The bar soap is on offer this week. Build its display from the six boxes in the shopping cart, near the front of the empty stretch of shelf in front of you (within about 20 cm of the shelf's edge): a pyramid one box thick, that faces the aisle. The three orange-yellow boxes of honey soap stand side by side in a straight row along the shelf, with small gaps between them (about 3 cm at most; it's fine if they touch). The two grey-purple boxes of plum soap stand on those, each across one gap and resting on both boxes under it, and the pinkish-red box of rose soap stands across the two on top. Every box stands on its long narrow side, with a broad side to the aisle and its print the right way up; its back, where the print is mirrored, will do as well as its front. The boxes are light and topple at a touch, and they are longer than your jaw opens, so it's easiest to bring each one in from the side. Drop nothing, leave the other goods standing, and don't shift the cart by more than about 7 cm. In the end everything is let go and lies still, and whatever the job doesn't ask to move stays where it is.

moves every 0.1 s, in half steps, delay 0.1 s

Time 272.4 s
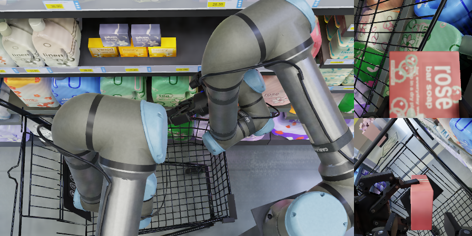C569 R476794362413544480518567572061 L458804363489566575464427558076

R492508496 L498488506
hold
hold
R492506498
R486510497
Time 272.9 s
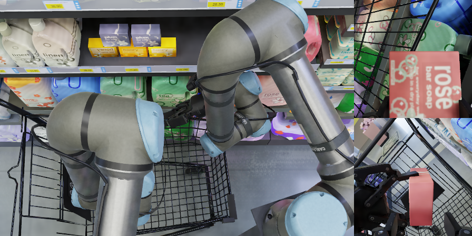C569 R476795362413545480518567572061 L458803363489565575464427558076

R466524492500500502500
R455532489
R449534487
R455526487
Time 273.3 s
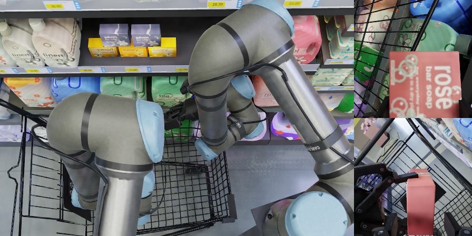C569 R468799360412544480517567572061 L458803363489565575464427558076

R465518490500500502495
R472516492500500502495
R488510497500500500460
R496504500498500498460
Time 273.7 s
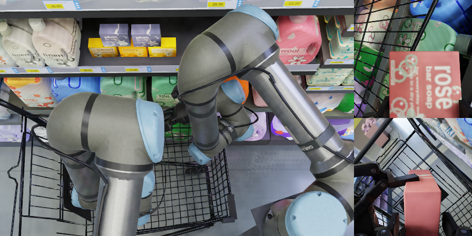C569 R463802359412543480517568572048 L458803363489565575464427558076

R502500500498500500460
R500498502500500500460
R500500500500500500468
R500500500500500500468
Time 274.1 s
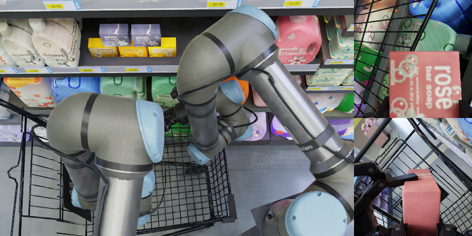C569 R463802359412543480517568571032 L458803363489565575464427558076

R500500500500500500468
hold
hold
hold
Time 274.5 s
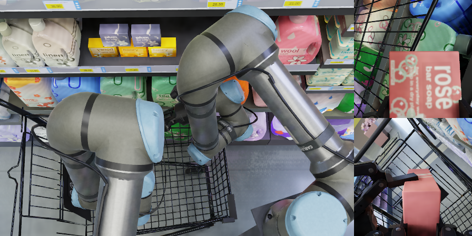C569 R463802359412543480517568571032 L458803363489565575464427558076

L500500500500500500514
L500500500500500500511
L501490488500500500511
L501480478500500500508
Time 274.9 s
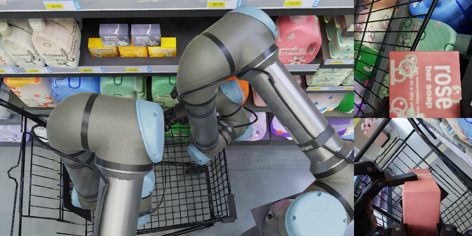C569 R463802359412543480517568571032 L458803363489565575464427558087

R501500512 L503452452
R504498524500502502490 L502432434
R501472546504506506490 L493412421
R496448560505512510490 L485408427
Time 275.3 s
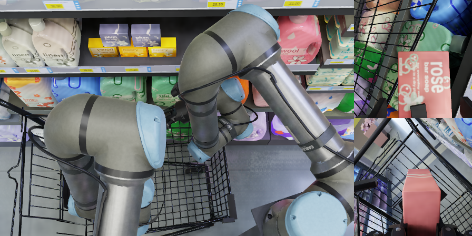C569 R464801363411542481517568571032 L459792352489566575464427559087

R494408572509520519490 L481426449
R495386578512526525490 L484448467
R503366572536520528490 L491478487
R510364569558514528490 L496490494
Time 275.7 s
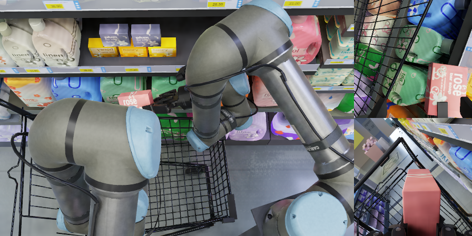C569 R463783376405531497518564575032 L456782344489565575464427559087

R524366564577508521490
R534370566581510517490
R538388572579510511490
R533406578574512509490
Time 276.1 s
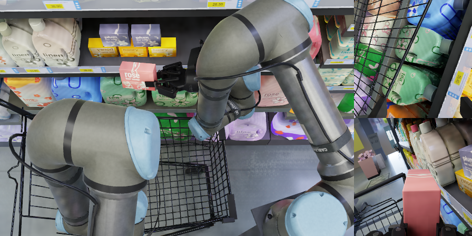C569 R468759388402517514518522596032 L456781344489565575464427558087

R513438587564506504490
R496454592558504500490
R476474597534494500490
R468484592514490501490
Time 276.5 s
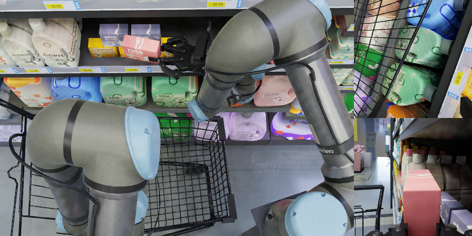C569 R468750404403509522520487597032 L456781344489565575464427558087

R462494588492480500490
R463502580484476497490
R468506568480474495490
R470506560482476495490
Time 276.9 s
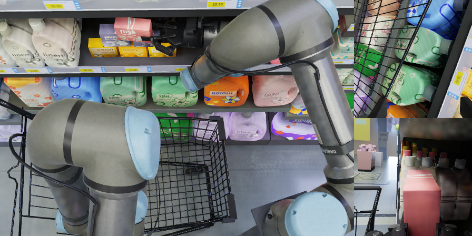C569 R461749420401511505505496600032 L456781344489565575464427558087

R479508547488484495490
R486508537494492498490
R495508518
R498506508
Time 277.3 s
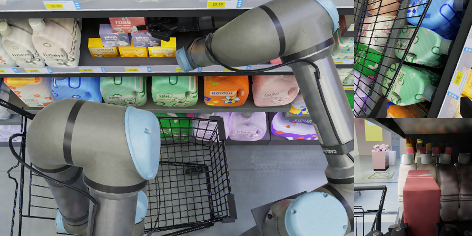C569 R458750426401513499499499600032 L456781344489565575464427558087

R500504500
hold
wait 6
R498502500500498504490
R496504502500498506490
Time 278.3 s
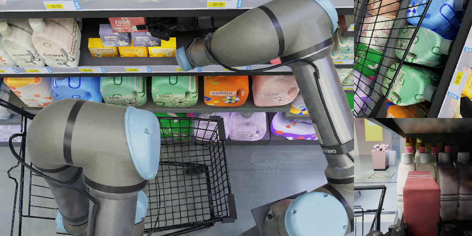C569 R458750426401513499499499600032 L456781344489565575464427558087

R494506502500498508490
R494508502
R496506500
R498504498
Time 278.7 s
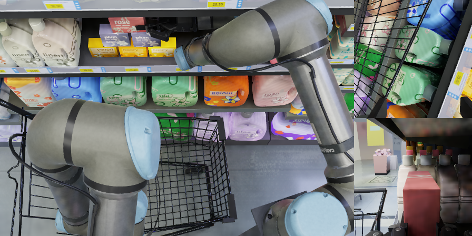C569 R458752426400509498498500600032 L456781344489565575464427558087

R500500498500500502530
R500500500500500502530
R500500500498500500530
R500500500500500500523
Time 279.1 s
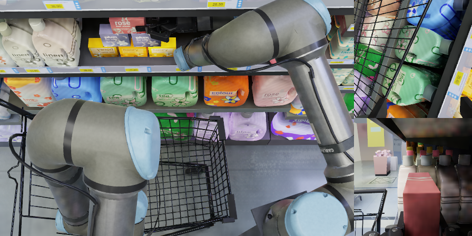C569 R457752426400508498498500600051 L456781344489565575464427558087

R514498499500500500510
R524496501
R540498501
R546496501
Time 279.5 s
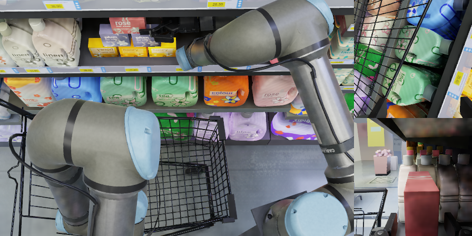C569 R461752426400508498498500600061 L456781344489565575464427558087

R551500493504506496500
R547506487508514493500
R549514481519532483500
R553520479527546478500
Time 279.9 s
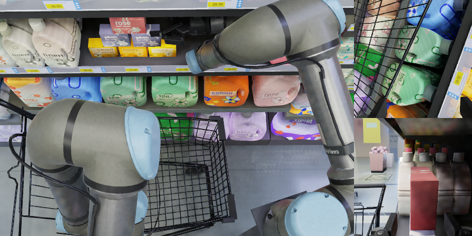C569 R470753424401513507506495600061 L456781344489565575464427558087

R554522467525546484500
R553520457518538493500
R536502434503518510500
R523488413495506520500
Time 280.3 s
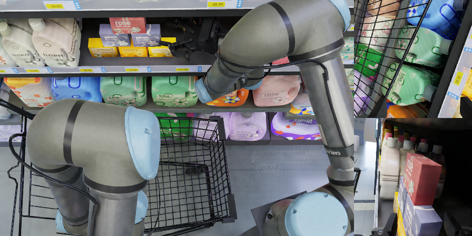C569 R479756417407516533530481594061 L456781344489565575464427558087

R520462399483492523500
R531450394479488519500
R542450408480480507500
R545460425486474501500
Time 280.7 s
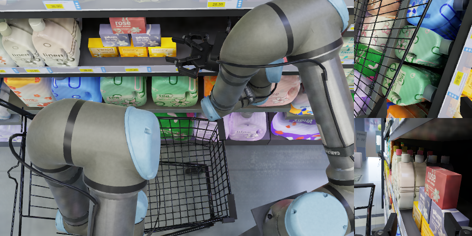C569 R485747397403509523523496597061 L456781344489565575464427558087

R525484449492472496500
R502500460494474496500
R478516473496476496500
R471518480496476496500
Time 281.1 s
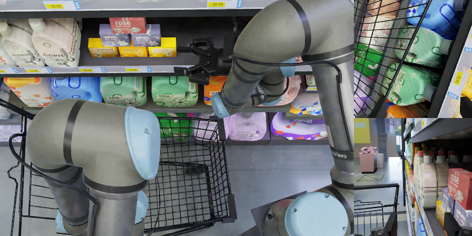C569 R486747391401512508508499600061 L456781344489565575464427558087

R469518488498482498500
R474518492498488498500
R484512495
R492506498
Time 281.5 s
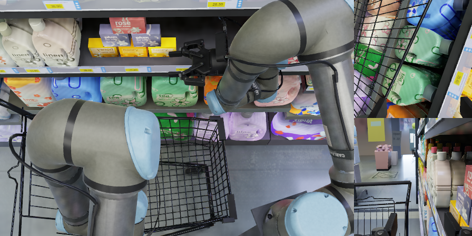C569 R482750389401513499499500600061 L456781344489565575464427558087

hold
hold
hold
hold
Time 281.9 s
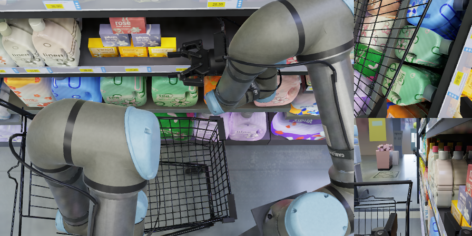C569 R481750389401513499499500600061 L456781344489565575464427558087

hold
hold
hold
hold
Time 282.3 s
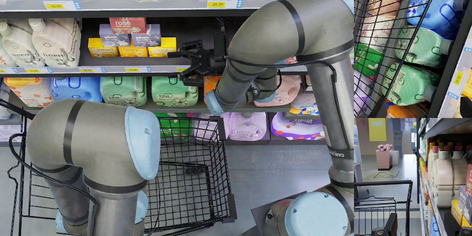C569 R481750389401513499499500600061 L456781344489565575464427558087

hold
hold
hold
hold
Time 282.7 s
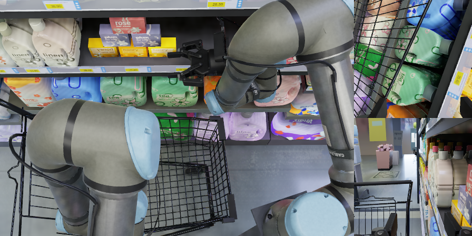C569 R481750389401513499499500600061 L456781344489565575464427558087

done
